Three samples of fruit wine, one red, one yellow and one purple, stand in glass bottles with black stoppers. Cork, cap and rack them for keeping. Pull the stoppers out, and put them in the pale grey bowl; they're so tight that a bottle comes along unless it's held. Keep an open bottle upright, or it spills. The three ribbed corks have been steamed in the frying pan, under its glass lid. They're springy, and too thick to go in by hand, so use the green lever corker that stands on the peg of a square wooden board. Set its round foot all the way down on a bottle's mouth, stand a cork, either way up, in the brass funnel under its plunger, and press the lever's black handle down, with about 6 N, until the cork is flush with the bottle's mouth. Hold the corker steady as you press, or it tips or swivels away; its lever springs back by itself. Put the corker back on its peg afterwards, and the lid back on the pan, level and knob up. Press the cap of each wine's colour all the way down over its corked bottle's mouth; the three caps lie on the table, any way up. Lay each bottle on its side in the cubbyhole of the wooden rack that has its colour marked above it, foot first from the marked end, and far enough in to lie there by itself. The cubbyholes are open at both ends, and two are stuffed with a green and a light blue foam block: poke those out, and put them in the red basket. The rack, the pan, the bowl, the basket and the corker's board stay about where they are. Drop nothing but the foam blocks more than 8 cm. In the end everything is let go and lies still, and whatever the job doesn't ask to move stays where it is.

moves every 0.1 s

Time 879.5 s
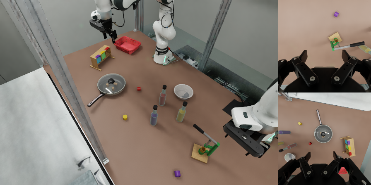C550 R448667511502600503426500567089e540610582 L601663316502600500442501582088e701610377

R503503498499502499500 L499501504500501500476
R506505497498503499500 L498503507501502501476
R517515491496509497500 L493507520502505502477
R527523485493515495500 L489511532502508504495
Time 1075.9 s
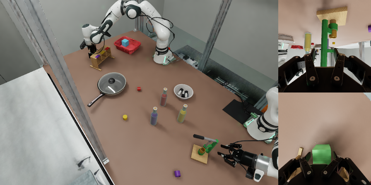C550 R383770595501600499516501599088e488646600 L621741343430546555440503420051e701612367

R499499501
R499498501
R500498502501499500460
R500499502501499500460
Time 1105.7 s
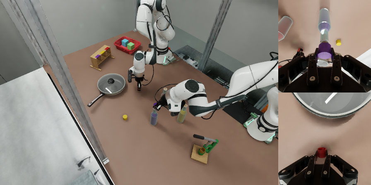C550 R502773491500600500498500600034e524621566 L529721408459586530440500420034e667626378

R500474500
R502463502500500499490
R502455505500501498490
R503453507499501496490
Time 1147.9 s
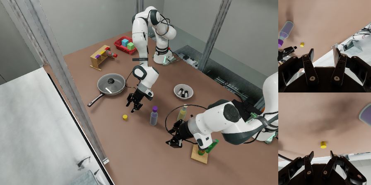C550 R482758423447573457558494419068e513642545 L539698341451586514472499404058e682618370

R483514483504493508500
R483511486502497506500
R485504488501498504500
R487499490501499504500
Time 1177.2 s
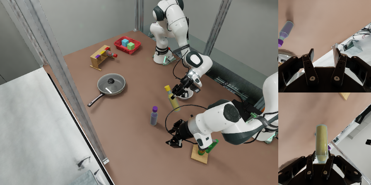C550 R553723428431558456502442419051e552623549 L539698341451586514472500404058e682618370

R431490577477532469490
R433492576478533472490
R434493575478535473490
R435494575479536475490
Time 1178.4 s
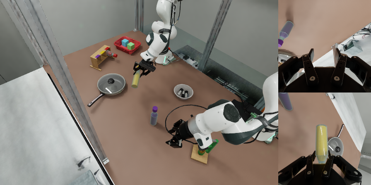C550 R494725486450586490414452514051e561608587 L539698341451586514472500404058e682618370

R447503570483545488490
R449505570484546490490
R449506570484547491490
R451507571486548493490
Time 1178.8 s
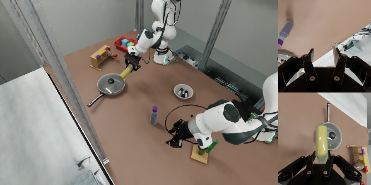C550 R477729506458591501425465556051e560608590 L539698341451586514472500404058e682618370

R453509572487549495490
R456512573489551496490
R459515573490552497490
R463521572492552498490
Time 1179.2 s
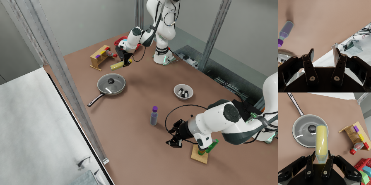C550 R463733529465593513460473588051e557608590 L539698341451586514472500404058e682618370

R465526571493553499490
R469530566494552501490
R471531563496550502490
R475531554498546504490
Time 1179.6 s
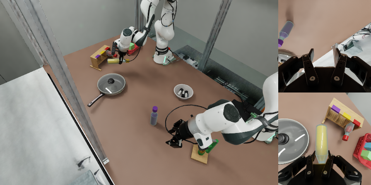C550 R456742549476594524508478597051e549608588 L539698341451586514472500404058e682618370

R479531548499542506490
R481529537500534506490
R483526530501527506490
R480520524501519505490
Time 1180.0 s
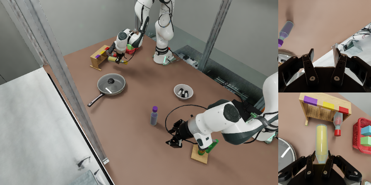C550 R453752561482593532541478589051e539610586 L539698341451586514472500404058e682618370

R476515521500513504490
R473510519500508503490
R470506517500505503490
R472504515499503503490
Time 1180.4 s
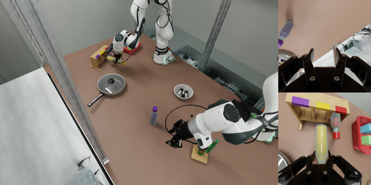C550 R447755566484593534547477585051e532612585 L539698341451586514472500404058e682618370

R474503513499502503490
R478502510499501503490
R480501509
R484500507
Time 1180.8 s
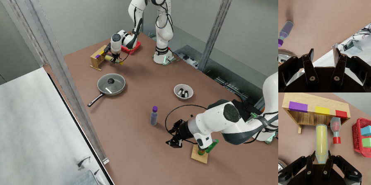C550 R442756568484592535549477584051e528613585 L539698341451586514472500404058e682618370

R486500506
R489500504
R491499504
R493499503
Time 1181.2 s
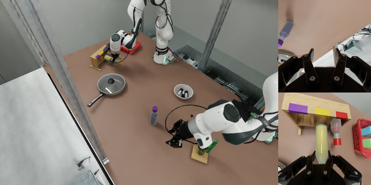C550 R441756569484592535549477584051e527614585 L539698341451586514472499404058e682618370

R493499503
R493499503
R493499503
R495499503
R497499502
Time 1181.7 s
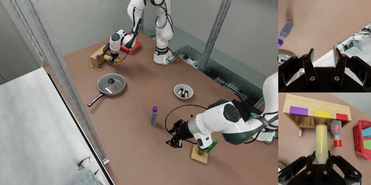C550 R439756570482592534549479584051e527614586 L539698341451586514472499404058e682618370

hold
hold
R502500498
R503501499
R503501499
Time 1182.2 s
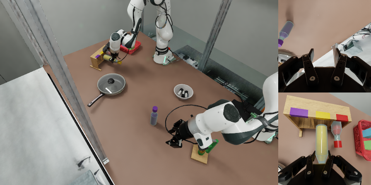C550 R438756570482592533549479585051e527614586 L539698341451586514472499404058e682618370

R503501499
R502500500
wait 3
R500499501
R499499502
R497499504
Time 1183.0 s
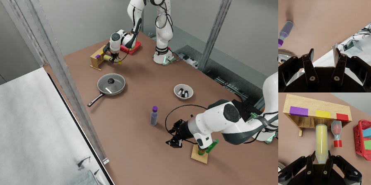C550 R439756570482592534549479585051e527614586 L539698341451586514472499404058e682618370

R495498505
R493498505
R491498505
R490498505
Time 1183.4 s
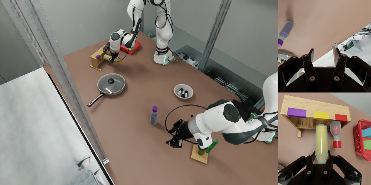C550 R438756571482593533550479584051e527614586 L539698341451586514472499404058e682618370

R488499505
R488499504
R488499503
R489500502
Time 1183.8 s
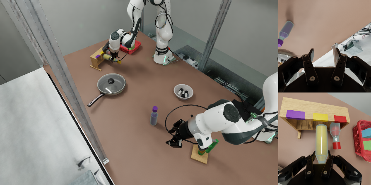C550 R437756572482592533550480584051e527614587 L539698341451586514472499404058e682618370

R490500501
R491500501
R491501501
R491501501
R492501501
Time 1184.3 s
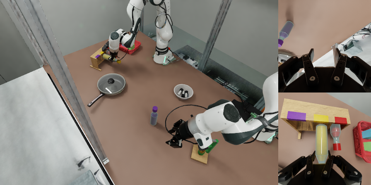C550 R436756572482592533550479584051e526614587 L539698341451586514472499404058e682618370

R494501500
R497501499
hold
R502499499
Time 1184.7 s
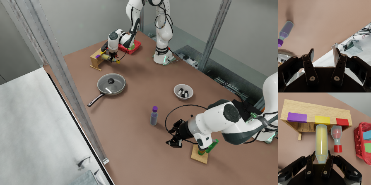C550 R434756572482593533549479585051e525615586 L539698341451586514472499404058e682618370

R502499499
R502498499
R502498499
R502498500
R502498500
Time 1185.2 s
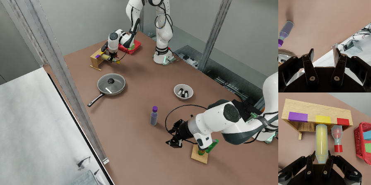C550 R435756572482593533549479585051e525615586 L539698341451586514472499404058e682618370

R502498501
R502498501
R502498501
R502498501
R502498501
R502498501
R502498501
R502498501
R502499501
R503500501
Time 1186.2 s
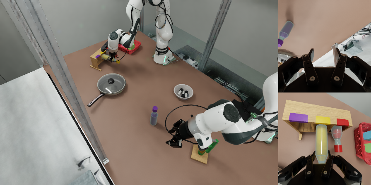C550 R434756572481592533549479585051e525614586 L539698341451586514472499404058e682618370

R503500501
R503500501
hold
hold
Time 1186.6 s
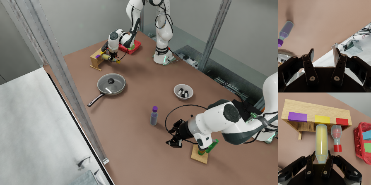C550 R435756572482592533549479585051e525614586 L539698341451586514472499404058e682618370

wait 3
R499501500
R498502500
R495504502
R492505504
R487505507
R481506508
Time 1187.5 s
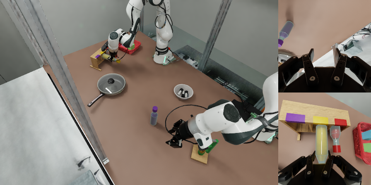C550 R435756574482592534550479584051e525614587 L539698341451586514472499404058e682618370

R475506509
R471507511
R468509513
R467510514
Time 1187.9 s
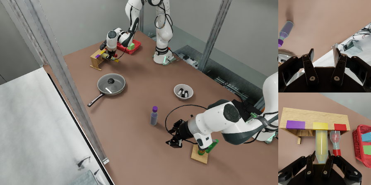C550 R430755576481592534551480584051e524615587 L539698341451586514472499404058e682618370

R467511514
R467511513
R467511513
R468511512
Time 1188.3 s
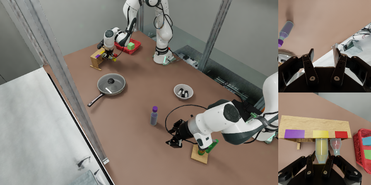C550 R424755580481592534551479584051e520616588 L539698341451586514472499404058e682618370

R471511510
R474510509499498498490
R478510506499498498490
R482510504499498498490
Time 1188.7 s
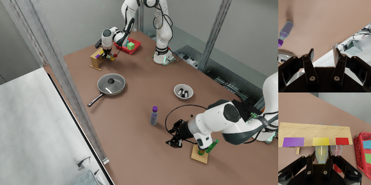C550 R419755583480592535551479584051e518618588 L539698341451586514472499404058e682618370

R486510502499498498490
R488510500499499498490
R490510500499499497490
R490510500499499497490
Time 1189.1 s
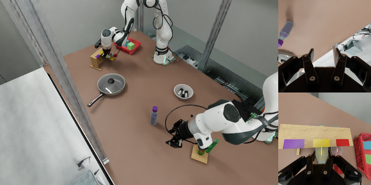C550 R418755583480592535550479584051e517618588 L539698341451586514472499404058e682618370

R491510500499499497490
R492510499498499498490
R494508498
R497505498
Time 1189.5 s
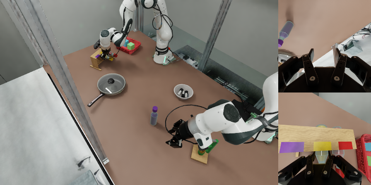C550 R416757584482592534549478584051e514620588 L539698341451586514472499404058e682618370

R499501497
R502500498
R503499499
R503499499
R503499499
R503499499
R503499499
R503499499
R503499499
R503499499
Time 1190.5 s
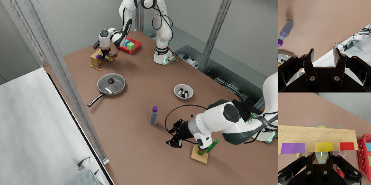C550 R415757583482593533549479584051e513620588 L539698341451586514472499404058e682618370

R503499499
R503499499
R502499499
hold
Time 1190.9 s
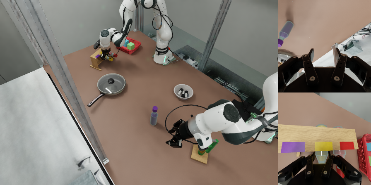C550 R416757583482593533549480585051e514620588 L539698341451586514472499404058e682618370

hold
hold
hold
hold
R499500501501500500514
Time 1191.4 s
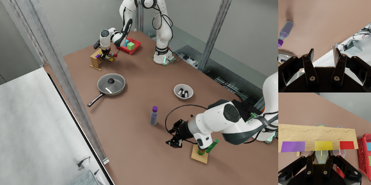C550 R416757583482593533549480585051e514620588 L539698341451586514472499404058e682618370

R499500501501500500514
R499500501501500500514
R500500501501500500508
R501502501
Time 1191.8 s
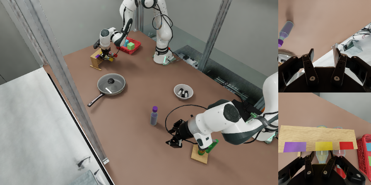C550 R415756583481593533549480585064e514620588 L539698341451586514472499404058e682618370

R501504502
R502504502
R502504502
R501504502
R500503501
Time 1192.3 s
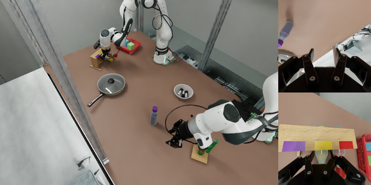C550 R416756583482593533549479585064e514620588 L539698341451586514472499404058e682618370

R499502501
R499499500
R499495498
R501485495
R502476492
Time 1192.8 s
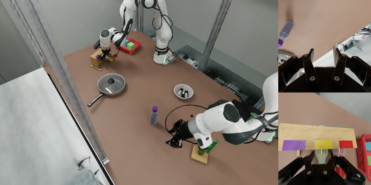C550 R417756583482592534549479585064e515619588 L539698341451586514472499404058e682618370

R505463488
R508454483
R513454476497501498500
R518459471495501497500
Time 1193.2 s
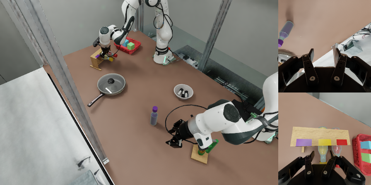C550 R418746578483592534549478584064e521616588 L539698341451586514472499404058e682618370

R526471461492501494524
R532482453490502491524
R540491441488502488523
R545496432486503487510
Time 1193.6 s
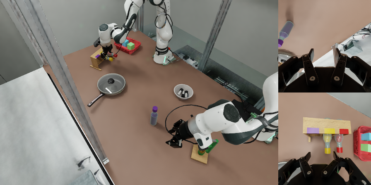C550 R427742563492596525549482585088e526614586 L539698341451586514472499404058e682618370

R547497425485503485500
R547496422484503485500
R546494420484504484500
R544494419484504484500
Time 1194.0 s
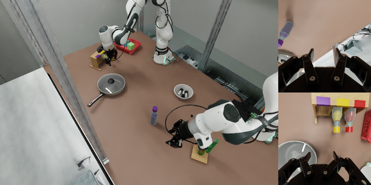C550 R444742540509599511550487586088e528614583 L539698341451586514472499404058e682618370

R543495418484504483500
R542497417483504483500
R540500415483504483500
R539502415483504482500
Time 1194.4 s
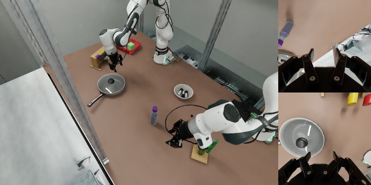C550 R459741517525597495551491586088e527615580 L539698341451586514472499404058e682618370

R539502414483504482500
R539501413483504481500
R539501412483504481500
R539500412483504481500
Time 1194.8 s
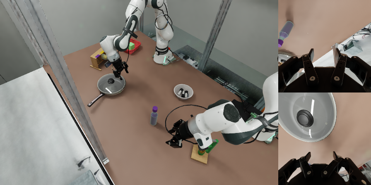C550 R474742493541589480553494585088e521618575 L539698341451586514472499404058e682618370

R539499411483504481500
R539499411483504481500
R538498410482504480500
R537499410482505480500e468534472
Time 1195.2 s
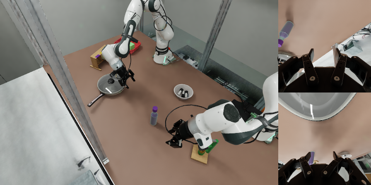C550 R490742469556576467554496584088e514625569 L539698341451586514472499404058e682618370

R536499409482505480500e468538470
R535500409483505481500
R533500412484505482500
R531500413485506482500
